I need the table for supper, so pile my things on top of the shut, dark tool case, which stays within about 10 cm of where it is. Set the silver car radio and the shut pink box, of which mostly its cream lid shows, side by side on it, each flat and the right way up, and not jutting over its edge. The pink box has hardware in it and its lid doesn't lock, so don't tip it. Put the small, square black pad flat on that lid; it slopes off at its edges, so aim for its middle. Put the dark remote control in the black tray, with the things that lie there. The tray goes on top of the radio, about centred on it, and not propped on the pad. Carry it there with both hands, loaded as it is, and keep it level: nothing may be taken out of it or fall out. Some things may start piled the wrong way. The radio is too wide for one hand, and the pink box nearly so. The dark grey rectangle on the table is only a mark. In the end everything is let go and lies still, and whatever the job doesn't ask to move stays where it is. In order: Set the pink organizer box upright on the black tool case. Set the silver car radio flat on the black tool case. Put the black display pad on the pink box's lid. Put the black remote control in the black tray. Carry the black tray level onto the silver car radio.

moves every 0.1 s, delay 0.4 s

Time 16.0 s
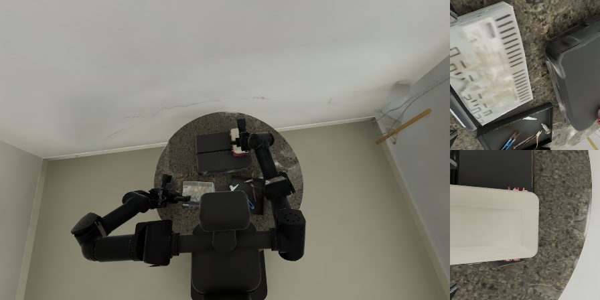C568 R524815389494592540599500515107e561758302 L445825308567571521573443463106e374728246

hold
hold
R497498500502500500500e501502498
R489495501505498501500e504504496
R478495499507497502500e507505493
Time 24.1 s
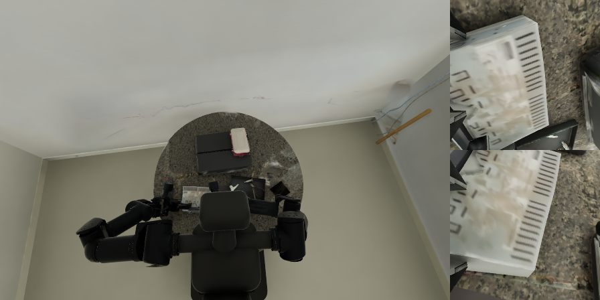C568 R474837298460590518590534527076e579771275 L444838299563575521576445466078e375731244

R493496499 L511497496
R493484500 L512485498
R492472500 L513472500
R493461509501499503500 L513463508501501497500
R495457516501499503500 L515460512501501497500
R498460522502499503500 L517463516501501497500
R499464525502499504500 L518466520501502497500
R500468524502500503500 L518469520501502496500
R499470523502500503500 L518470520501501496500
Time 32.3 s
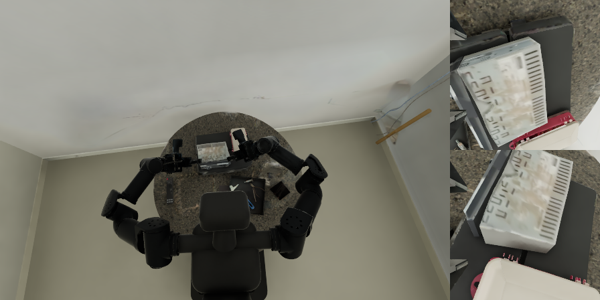C568 R514808359461591513584530545073e594739306 L457811356552579534586451482076e391747272

R529514483502499497505 L482509486500497506500
R530514483501499497507 L482508487500497505500
R529514482501499497505 L481509486500497506500
R530515482502499497507 L480508487500496506500
R529516481501498497505 L482508486500497506500
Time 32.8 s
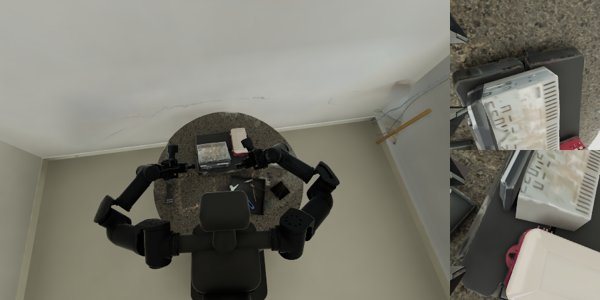C568 R529815351465592517584523549086e606739296 L447815349539584537592462489070e385744264

R530516480501499497507 L481509487500497506494
R529514482502499497505 L482509487500497506494
R530515480501499497507 L481508487500496506495
R529515480501499497505 L481508486500496506500
R530515480501499497506 L481509486499497506500
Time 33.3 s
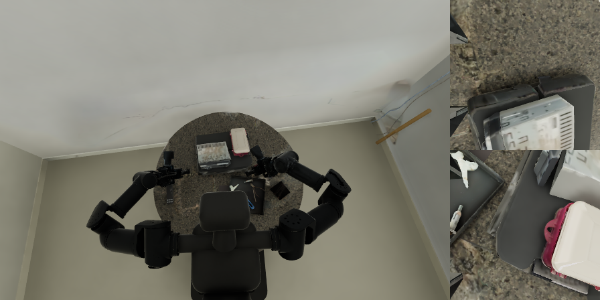C568 R543822343469593520584517551096e615736287 L437820342528588539596472494068e381741258

R529515480501499497500 L482509486499497506500
R530515481501499497500 L481508488500497506500
R529514480501498497500 L481508486500497506500
R530514480502499497500 L481508486500496506500
R529515480501499498500 L482509486499496506500
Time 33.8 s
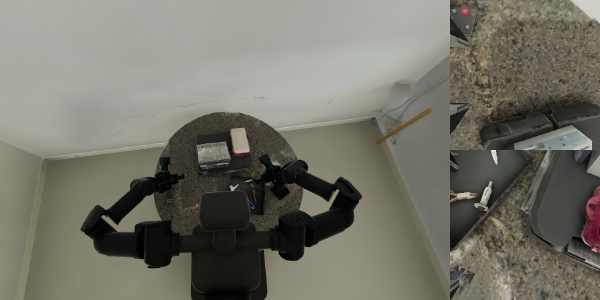C568 R558828336473593523584511554105e623731278 L427824336515590541599483501063e378737253

R530516479501499497500 L482509486499497506500
R528514481501499497500 L483508487499497505500
R518510485 L489506491499498503500
R516508489500500498500 L493508494500499502500
R515507491 L493510495500499503500
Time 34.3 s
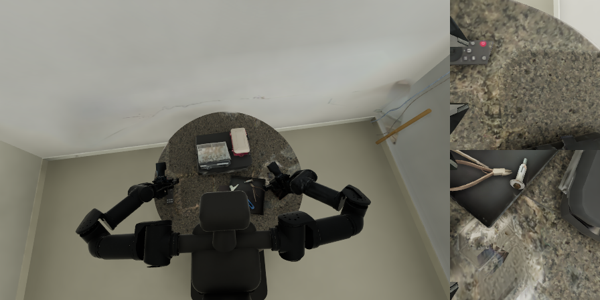C568 R572835328476593527583505556105e627726271 L417828330502591541600494508063e376733249

R516508489501499498500 L494511494
R513506491 L496509496500499501500
R510505491 L498508498
R509504494 L500508498
R508504494 L501507499
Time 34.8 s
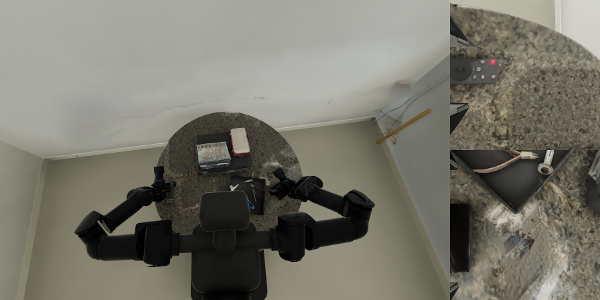C568 R579838324478593528582502557105e629724267 L413831327497591541599499510063e376733248

R508504495501500499500 L500506500
R508504494 L501506500
R508504494 L500506500
R506503496 L501504501
R503502498
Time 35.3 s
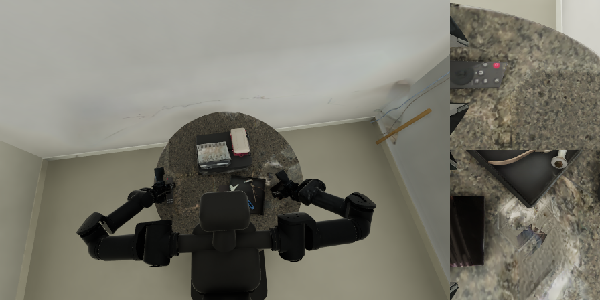C568 R583840321479593530582501558105e630722266 L412835326496591541599500511063e377735247

R502501498
R501501498
R501501498
hold
hold
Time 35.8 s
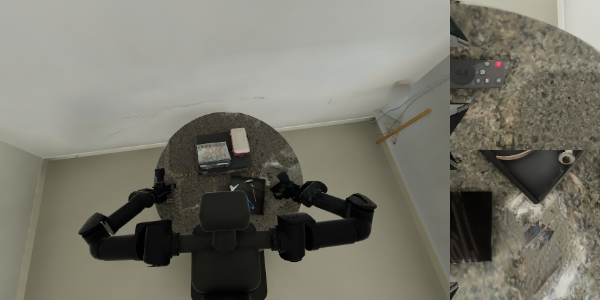C568 R585841320479593530582500557105e630722265 L412837325496591541599500511063e377736247

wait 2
R500508501500499499500
R500517502500497499500
R498519501
R499516500
R499509500500501501478
R498503499500500501478
R499500499500500500484
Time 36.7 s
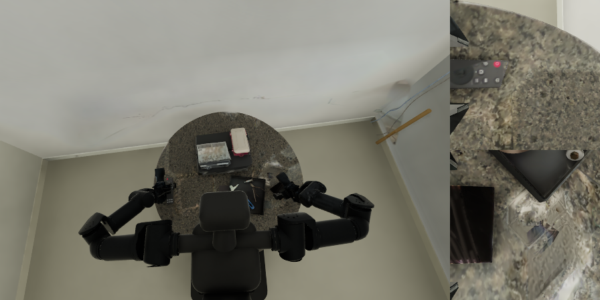C568 R586845320479593529580499559105e629725266 L412837326496591541599500511063e377736247

hold
hold
hold
hold
R499493500499500500489
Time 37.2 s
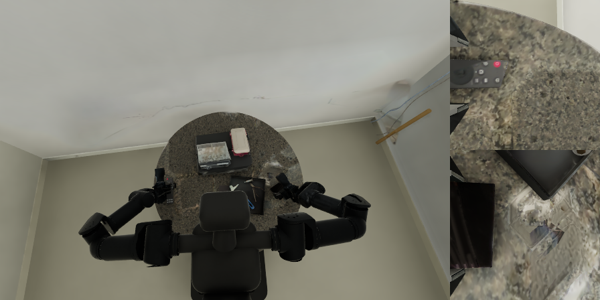C568 R586848320479593529580499559087e628727266 L412837326496591541599500511063e377736247

R499486500500500500489
R500473504501500500489
R501465505
R502468507
R502474506
R501486504
R501494505
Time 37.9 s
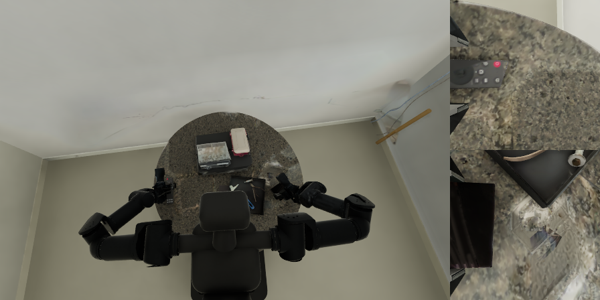C568 R585840318479594527580501559087e630722265 L412837326496591541599500511063e377736247

R500498504
R500498504
R500498504
R500498503
hold
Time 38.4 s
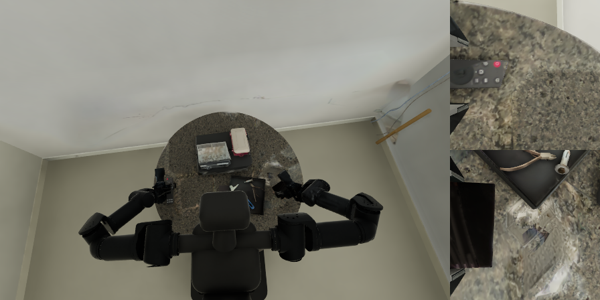C568 R586834319479594528580500559087e632716264 L412837326496591541599500511063e377736247

hold
hold
hold
R494495507500501500490
R488490515500503500490
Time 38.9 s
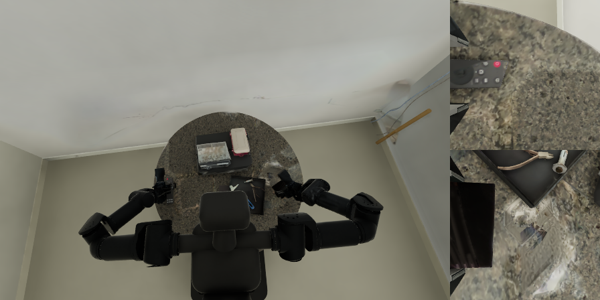C568 R586833320479593529580500559087e632717264 L412837326496591541599500511063e377736247

R481486523501503501490
R479484526501504501490
R478483527501504501490
R478483527502503501490
R479484527502503500490
R479484526501504500490
R478483527501504501490
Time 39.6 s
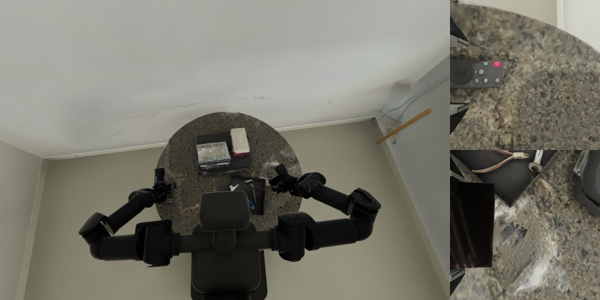C568 R579828328481594529584500554087e630719267 L412837326496591541599500511063e377736247

R479483527501504501490
R479484527501504500490
R479484528501504500490
R478485528501504501490
R478486528501504501490
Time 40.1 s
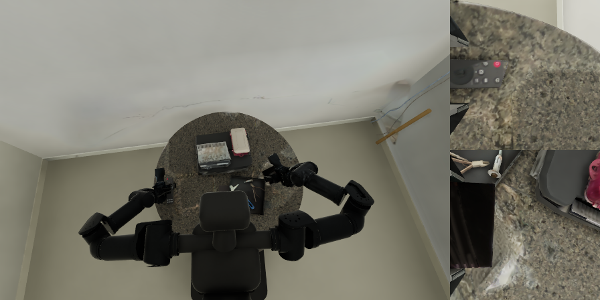C568 R568820340484594531588500547087e626725276 L412837326496591541599500511063e377736247

R478488527501504501490
R478489528501504500490
R477491528501504500490
R476492528501504501490
R477494527500505501490
